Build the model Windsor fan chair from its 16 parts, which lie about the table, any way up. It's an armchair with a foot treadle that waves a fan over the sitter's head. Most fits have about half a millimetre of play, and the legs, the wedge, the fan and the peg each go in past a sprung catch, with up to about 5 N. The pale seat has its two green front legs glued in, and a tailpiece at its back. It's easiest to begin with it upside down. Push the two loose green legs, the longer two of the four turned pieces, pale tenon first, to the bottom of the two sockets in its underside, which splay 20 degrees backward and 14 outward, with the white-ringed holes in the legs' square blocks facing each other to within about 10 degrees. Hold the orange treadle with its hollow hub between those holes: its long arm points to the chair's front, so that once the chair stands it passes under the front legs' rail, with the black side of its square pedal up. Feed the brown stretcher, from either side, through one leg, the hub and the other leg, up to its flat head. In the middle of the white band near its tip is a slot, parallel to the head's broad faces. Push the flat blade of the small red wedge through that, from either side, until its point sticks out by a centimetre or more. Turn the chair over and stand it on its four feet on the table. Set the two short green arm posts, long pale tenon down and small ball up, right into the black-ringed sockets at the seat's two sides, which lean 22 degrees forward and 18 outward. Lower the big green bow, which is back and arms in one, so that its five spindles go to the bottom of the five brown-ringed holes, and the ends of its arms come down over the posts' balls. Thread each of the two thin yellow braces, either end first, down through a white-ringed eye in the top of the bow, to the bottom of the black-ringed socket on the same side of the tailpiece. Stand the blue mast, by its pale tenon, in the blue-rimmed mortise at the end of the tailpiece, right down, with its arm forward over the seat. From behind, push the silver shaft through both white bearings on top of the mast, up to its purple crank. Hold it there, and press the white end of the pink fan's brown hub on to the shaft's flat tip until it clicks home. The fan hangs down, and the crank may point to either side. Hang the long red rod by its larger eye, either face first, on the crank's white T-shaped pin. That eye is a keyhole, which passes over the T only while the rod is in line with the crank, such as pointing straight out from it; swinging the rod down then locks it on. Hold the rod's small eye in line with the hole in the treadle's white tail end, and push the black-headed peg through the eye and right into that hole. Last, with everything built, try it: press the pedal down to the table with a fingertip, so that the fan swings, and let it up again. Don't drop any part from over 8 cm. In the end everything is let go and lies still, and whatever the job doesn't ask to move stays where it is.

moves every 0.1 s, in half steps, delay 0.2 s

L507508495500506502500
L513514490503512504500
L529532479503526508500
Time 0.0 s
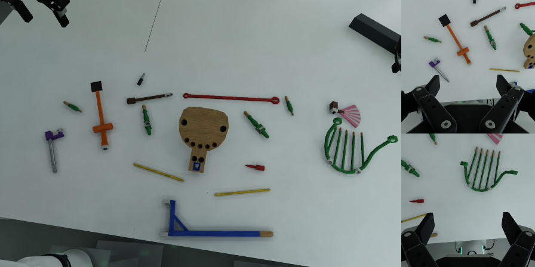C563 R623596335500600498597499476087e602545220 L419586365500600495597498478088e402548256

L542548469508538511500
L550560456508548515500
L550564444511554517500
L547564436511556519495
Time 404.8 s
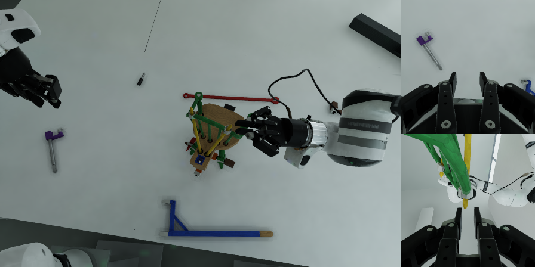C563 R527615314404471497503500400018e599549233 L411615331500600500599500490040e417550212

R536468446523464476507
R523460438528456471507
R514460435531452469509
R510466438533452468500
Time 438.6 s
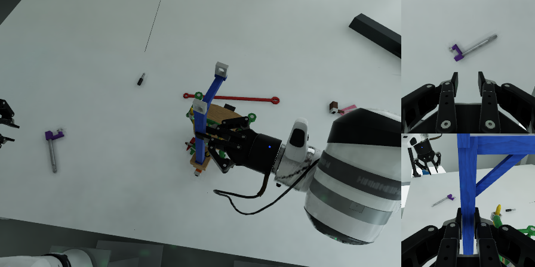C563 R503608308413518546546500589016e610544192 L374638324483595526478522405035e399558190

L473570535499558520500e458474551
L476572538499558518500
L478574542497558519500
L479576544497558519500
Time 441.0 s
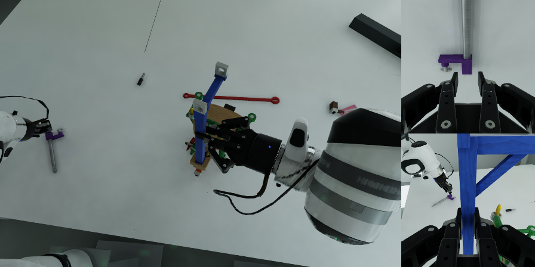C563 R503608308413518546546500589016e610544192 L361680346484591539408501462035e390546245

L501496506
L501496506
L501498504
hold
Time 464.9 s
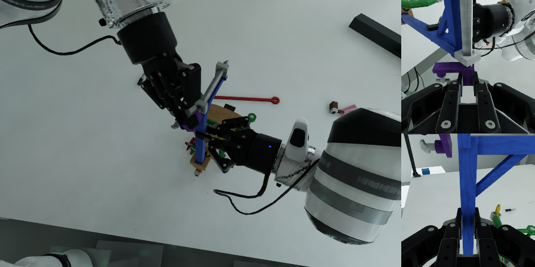C563 R503609308413518546546500589016e610544192 L499583299539572442566435463019e407546242

L507498517
L506498515
L506498515
L506498513
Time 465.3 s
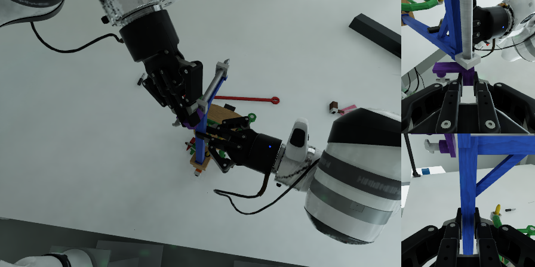C563 R503609308413518546546500589016e610544192 L500583300538572442566435463019e407546244

L504498510
L503498508
L501498506
L501498504
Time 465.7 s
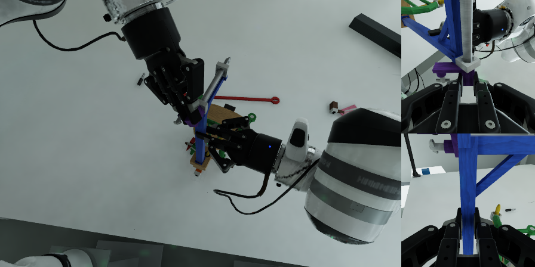C563 R503609308413518546546500589016e610544192 L501583301538572442566435463019e408546245

L501498504
L501498504
R498498500500498500514 L501498504
R498498500500498500512 L501498504
R498498500500498500512
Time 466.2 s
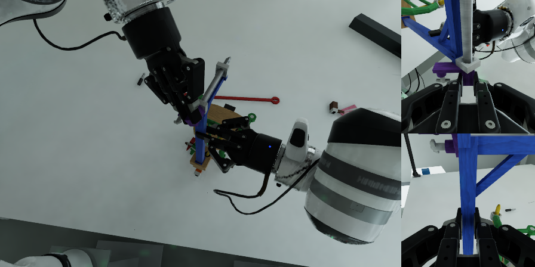C563 R503609308413518546546500589016e610544192 L501583301538572442566435463019e408546245

R500500502500500500505
R507500507
R507500505
R507500505
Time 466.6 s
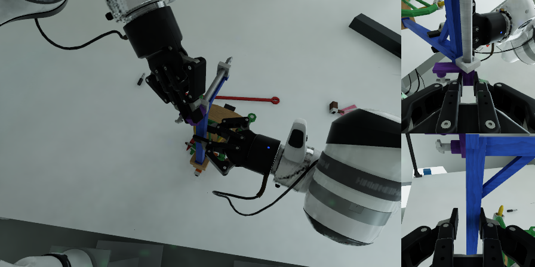C563 R502608307412518545546500589029e610544192 L501583301538572442566435463019e408546245

R507500505
R505500505
R505500505
R505500505
R505500505
R503500504
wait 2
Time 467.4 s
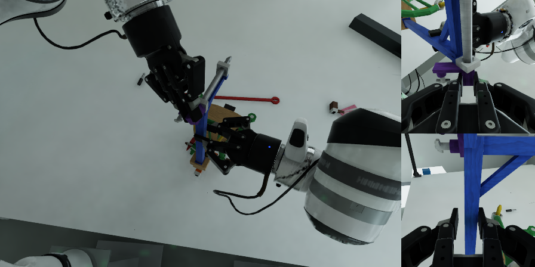C563 R503608308413518545546499589029e610544192 L501583302539572442566435463019e408546245

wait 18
R504500497
R509498494
R522496488
R538492482
R561488478498502498500
R583482475494502499500
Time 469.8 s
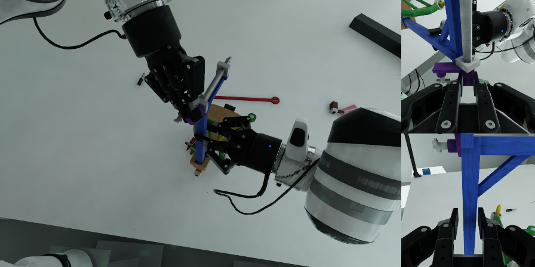C563 R503608308413518545546500589029e610544192 L501583301538572442566435463019e408546245

R603480484485504496500
R614480494479508495500
R614482506479510495500
R607490513477510496500
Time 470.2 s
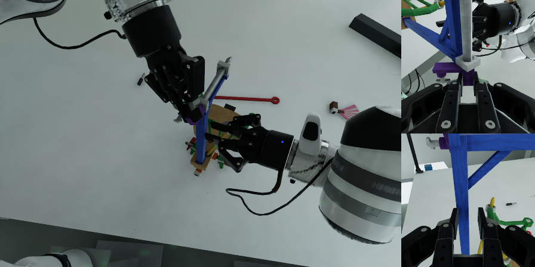C563 R508608308412522543545503589029e613545189 L501583301538572442566435463019e408546245

R602500516473510494500
R601506523470510493500
R575504512479508495500
R571500515479508497500
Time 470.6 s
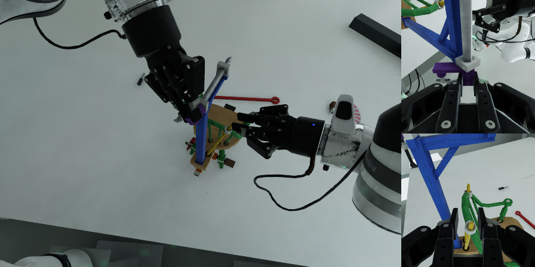C563 R525608314416533543550514586029e618547185 L501583301538572442566435463019e408546245

R572500519477508498500
R582500530473510496500
R565496524481508497500
R566504532481508495500
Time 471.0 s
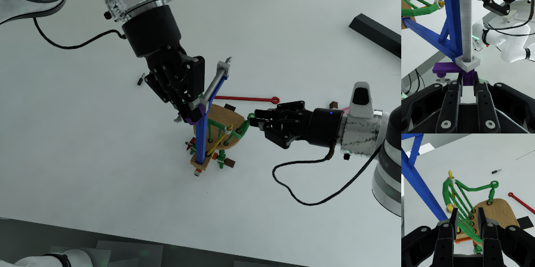C563 R536610318420543542554523581029e617547184 L501583301538572442566435463019e408546245

R567514538477508494500
R576522547472510492500
R561518543479508493500
R564520545478510491505
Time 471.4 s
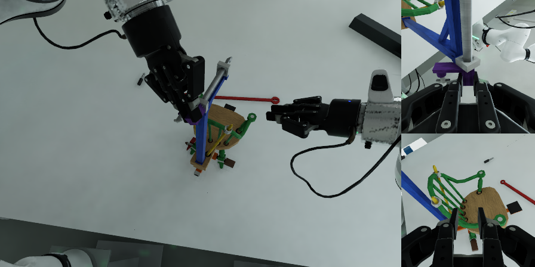C563 R546611321423550540559531575029e615546184 L501583301538572442566435463019e408546245

R566522546476510492505
R577524549472512490505
R563516541479510493500
R566520544478510491500
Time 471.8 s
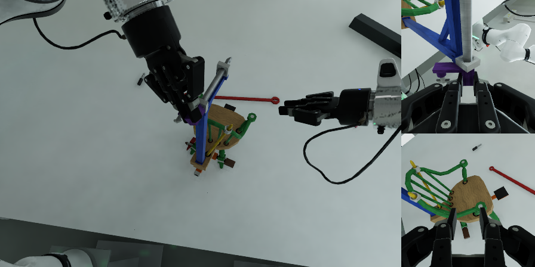C563 R555614326427557538564536568033e612545188 L501583301538572442566435463019e408546245

R566524544478512491500
R574528547476512490500
R561520541481510493500
R563524543480510491500
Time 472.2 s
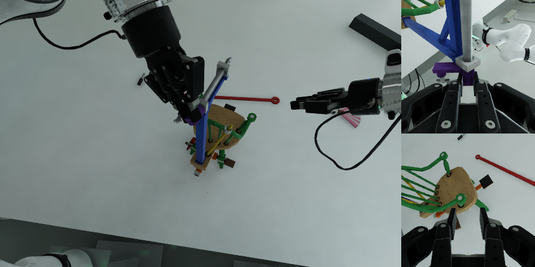C563 R566618333433566535570541558034e609544196 L501583301538572442566435463019e408546245

R566526544478512491500
R574530547476514490500
R559524539482512491500
R561526543482512491500
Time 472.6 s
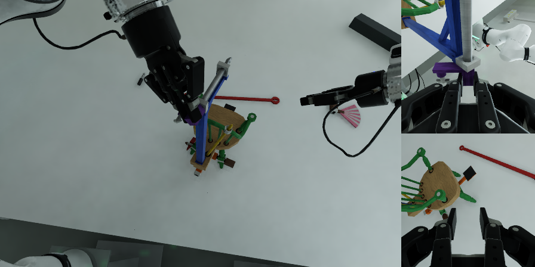C563 R576623338438572532576544548034e606543203 L501583301538572442566435463019e408546245

R563530543482512489500
R572534545478514489500
R561526539482510491500
R561530541482512491500
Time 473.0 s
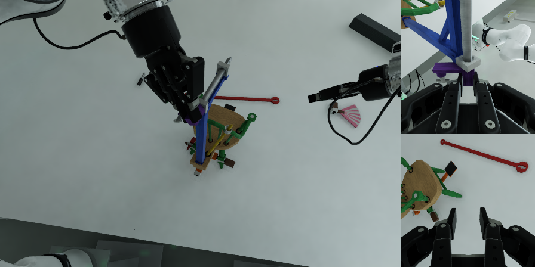C563 R586628344445578528582544537034e605544212 L501583301538572442566435463019e408546245

R564532545482514489500
R570536546482516487500
R557528540486512490500
R559532541486512490500
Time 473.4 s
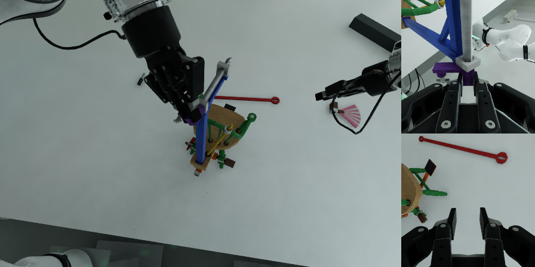C563 R594633348450583525586543528034e603545219 L501583301538572442566435463019e408546245

R563536541484512488500
R570540544482514487500
R557530538486512490500
R559534541486512488500
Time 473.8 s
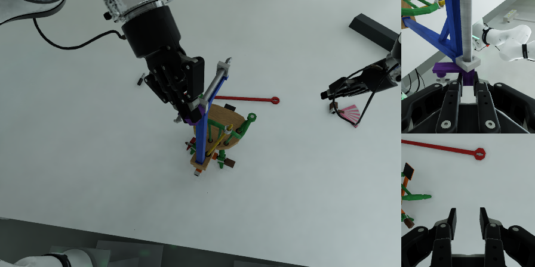C563 R603640354457587522590540517034e603547228 L501583301538572442566435463018e408546245

R561536543486514488500
R568540546484516486500
R555532540488512490500
R557536542488512488500
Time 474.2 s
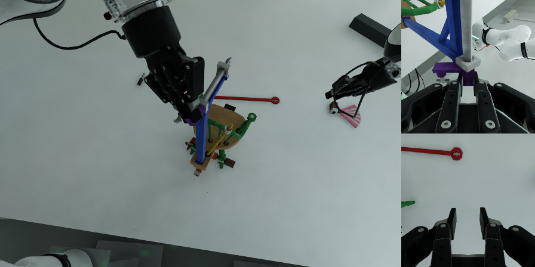C563 R613647359464592517593535505034e602552238 L501583301538572442566435463018e408546245

R561540541488514486500
R568544544486516486500
R555532538488512488500
R557536540488512488500
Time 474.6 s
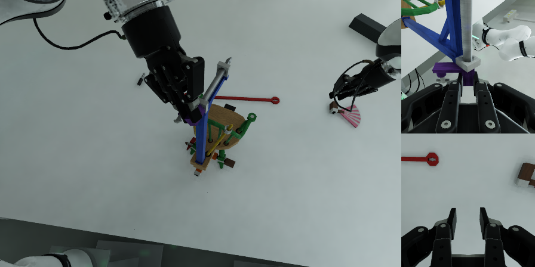C563 R622655364471595514595530495034e602557247 L501583301538572442566435463018e408546245

R559540543490512485500
R566546546488516486500
R553536540490512487500
R553542540490512487500
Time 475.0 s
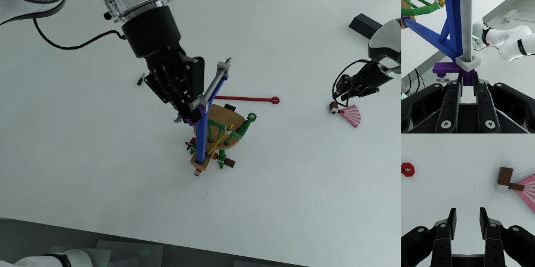C563 R629661368477597510596524487034e602562254 L501583301538572442566435463018e408546245

R551540539492510487500
R548538537492510489500
R542532532494508489500
R533528527497506492500
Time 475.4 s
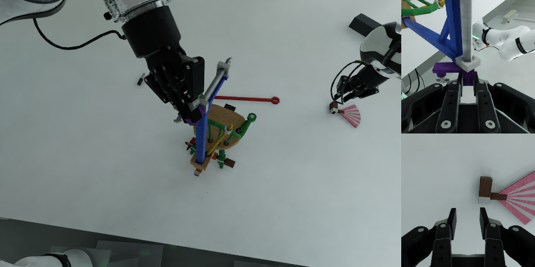C563 R638670373484599506596517477034e603570262 L501583301538572442566435463019e408546245

R522524523497502492500
R515518518
R511512517499500496500
R510508515
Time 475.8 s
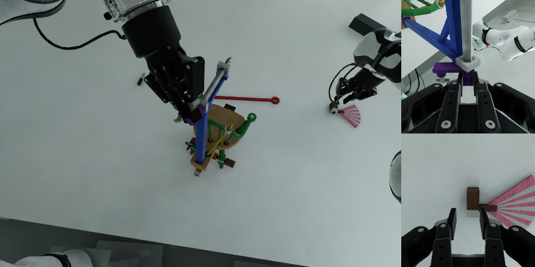C563 R642676375487599504595513473034e604576267 L501583301539572442566435463019e408546245

R510504515
R508504513
R504506514
R502506514
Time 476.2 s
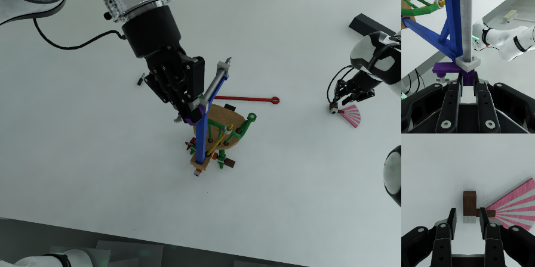C563 R643680376488599502595512472034e604578269 L501583301539572442566435463019e408546245

R501500516
R501496518
R501492518
R501490518
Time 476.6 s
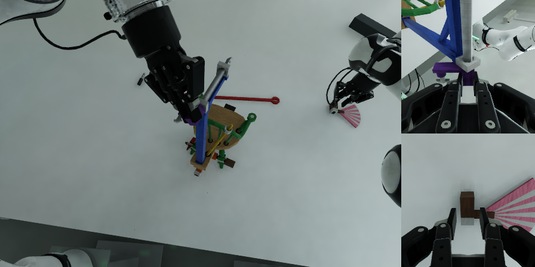C563 R643682375489599501595511472034e605579269 L501583301539572442566435463019e408546245

R501490516
R501490516
R500492514
R502496510
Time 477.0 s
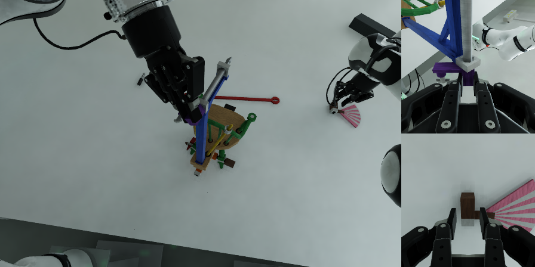C563 R643681376489599502595511472034e605579270 L501583301539572442566435463019e408546245

R501500506
R501502504
hold
hold
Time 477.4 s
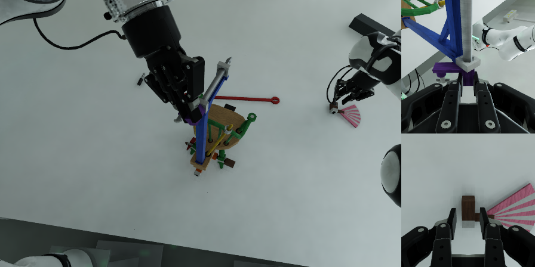C563 R644680377489599503596511473034e605579270 L501583301539572442566435463019e408546245

hold
hold
hold
hold
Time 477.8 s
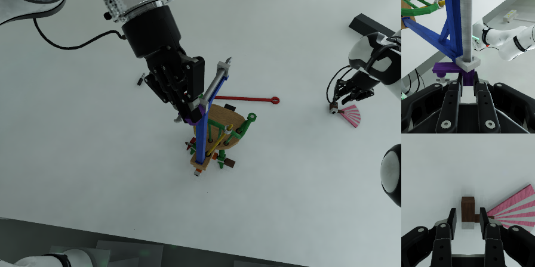C563 R644681377489599503596511473034e605580270 L501583301539572442566435463019e408546245

R498504500
R496510501500500500500
R496522501
R496530501
R496528499
R498526498
R498522498
R496518499
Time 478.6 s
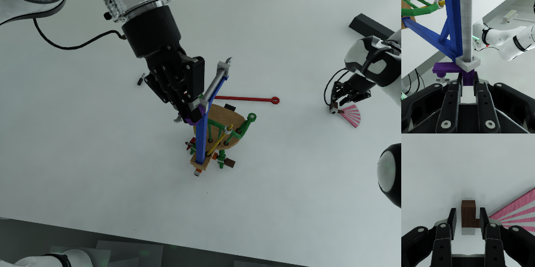C563 R643684378490599503596510473034e605581271 L501583301539572442566435463019e408546245

R496514499
R496514499
R496516499
R496514499
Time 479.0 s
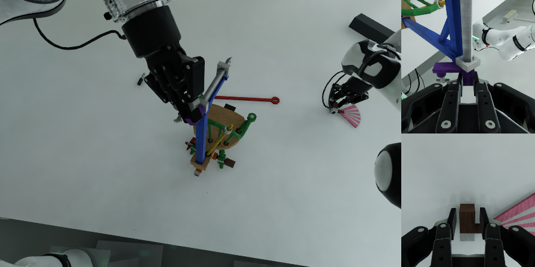C563 R644687378490599503596510473034e605583271 L501583301539572442566435463019e408546245

R494512499
R494506499
R494502499
R496500499
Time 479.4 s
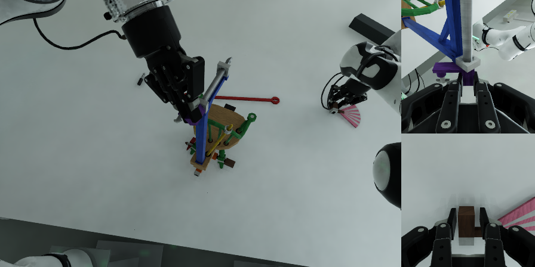C563 R644689378491600502596510473034e605583272 L501583301539572442566435463019e408546245

R496500499
R495500497
R497500496
R497500496
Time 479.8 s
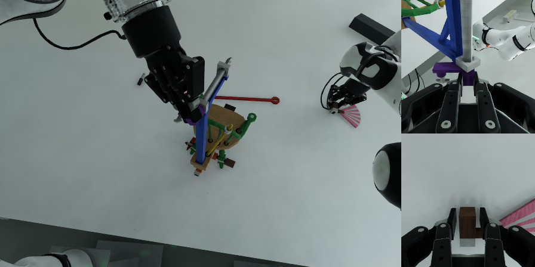C563 R643689378490599503596511473034e605583272 L501583301539572442566435463019e408546245

R499500494
R499500494
R499500494
R499498496
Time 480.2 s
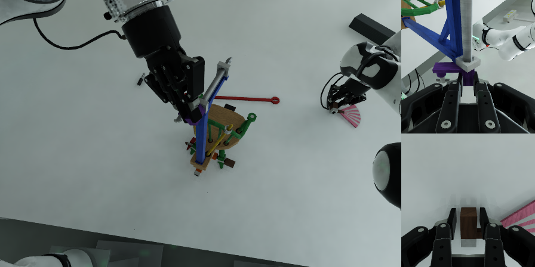C563 R643689378489599503596511473034e605583272 L501583301539572442566435463019e408546245

R497496496
R498496498
R498496498
R498496498
R498496498
R498496498
R498496498
R498496498
R497496496
R499498496
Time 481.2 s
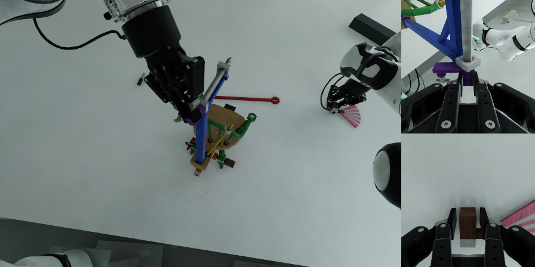C563 R643690378489599503596511473034e605583272 L501583301539572442566435463019e408546245

hold
hold
hold
R502502500500502500466
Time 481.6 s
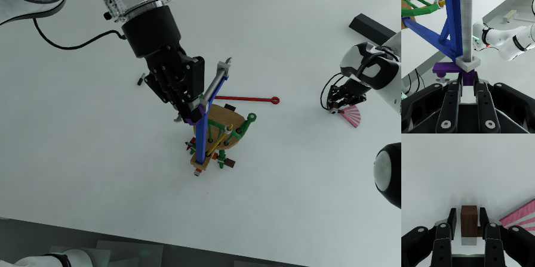C563 R643689378489599503595511473034e605583272 L501583301539572442566435463019e408546245

R502500502500502500466
R502500502500502500467
R500500502500502500479
R500500502500500500479
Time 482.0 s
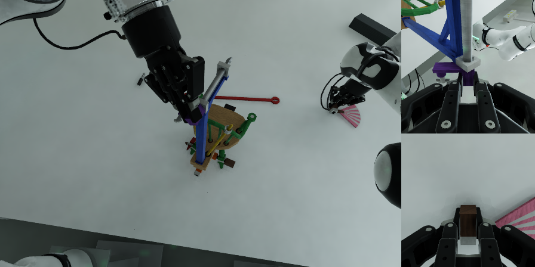C563 R643689377489599503595511472020e605583271 L501583301539572442566435463019e408546245

R500500502500500500479
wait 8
R500492502
R500484502
R490460500500502502490
R481438497503502506490
R450416490507506517490
R420400478508510527490
R391392465512512537490
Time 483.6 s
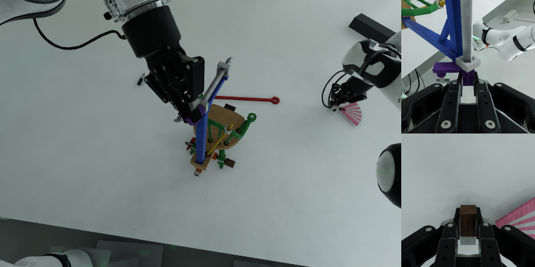C563 R642685379488599506595513473020e605580270 L501583301539572442566435463018e408546245

R373390455513512543490
R362388449513512546490
R360390445513512546490
R360390445513512546490
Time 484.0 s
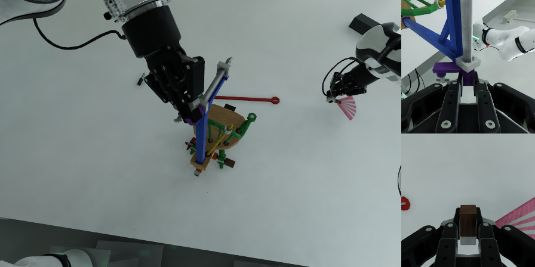C563 R629669379473595515590530469020e604571263 L501583301539572442566435463018e408546245

R362392445513512546490
R364394449513510546490
R367394450513510546490
R369394452513510543490
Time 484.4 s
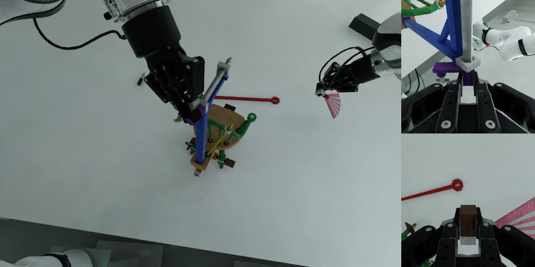C563 R609653374452584525578553467020e603559251 L501583301539572442566435463018e408546245

R371394452512508541490
R373394453511506531490
R373394455507504521490
R374394457504504512490
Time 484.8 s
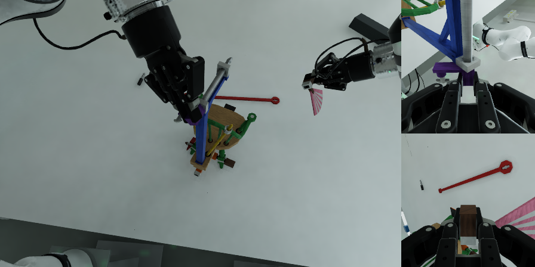C563 R592639371437571532563570467020e602553240 L501583301539572442566435463018e408546245

R372392460501504506490
R372392461
R376394461
R382400460
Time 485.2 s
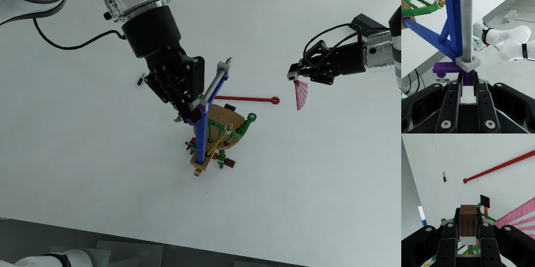C563 R571620366431563535555578469020e600547228 L501583301539572442566435463018e408546245

R388402459499500492490
R390404461499500492490
R391402463499500492490
R392400469499500492490
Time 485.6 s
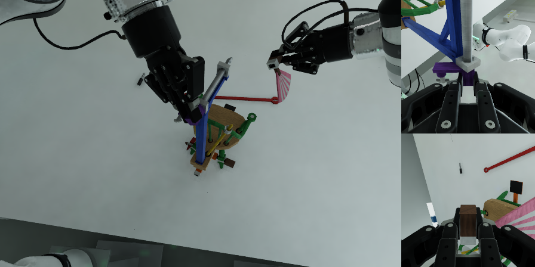C563 R553606362429561536553579469020e599545221 L501583301539572442566435463018e408546245

R392400473499502492490
R418424479501502492490
R445450482501502492490
R470472487501502492490
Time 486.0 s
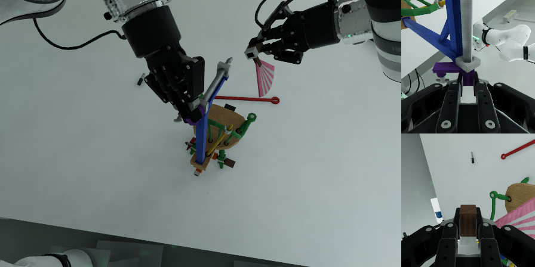C563 R534590355429561534553579469020e597544215 L501583301539572442566435463018e408546245

R486484490501502492490
R491486493501502492490
R491486493501502492490
R493488493501504492490
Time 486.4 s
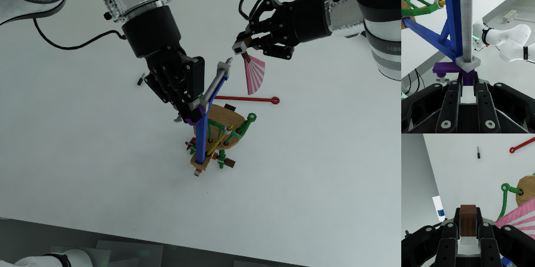C563 R527585353429561534553579469020e597544213 L501583301539572442566435463018e408546245

R493488491501504492490
R492490487501502492490
R494494485501502492490
R498496488501502492490
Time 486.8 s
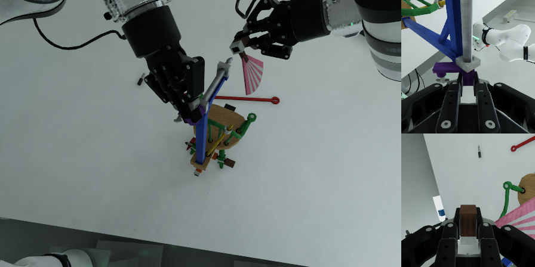C563 R526584352429561534553579469020e597544213 L501583301539572442566435463018e408546245

R500498490501502492490
R505500491501504492490
R505500493501504492490
R505500493501504492490
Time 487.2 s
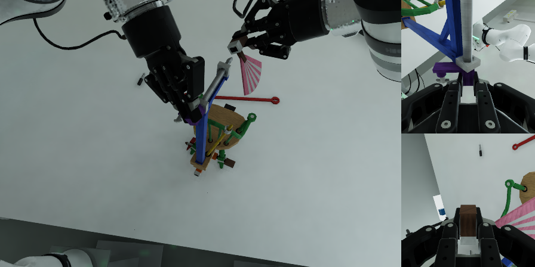C563 R525583351429561534553579469020e597544212 L501583301539572442566435463018e408546245

R505500491501502492490
R503500491501502492490
R503500493
R504502497
R504502499
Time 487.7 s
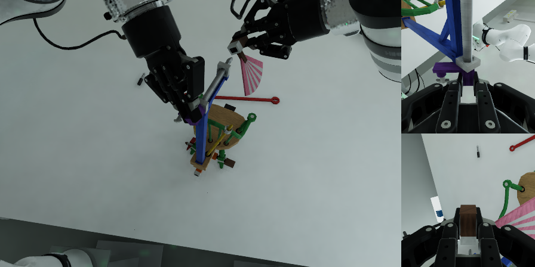C563 R525583351431563535555578469020e597543211 L501583301539572442566435463018e408546245

R504504501
R505502503
hold
hold
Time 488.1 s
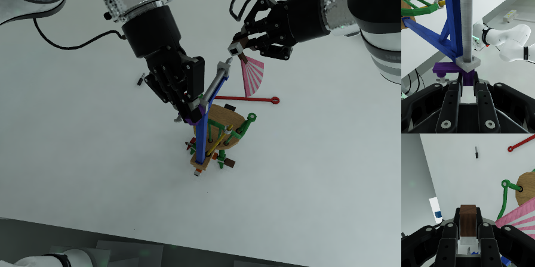C563 R525583350432564535556577469020e597543210 L501583301539572442566435463018e408546245

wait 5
R498500498
R497500496
R494500491
R494500487
R494500487
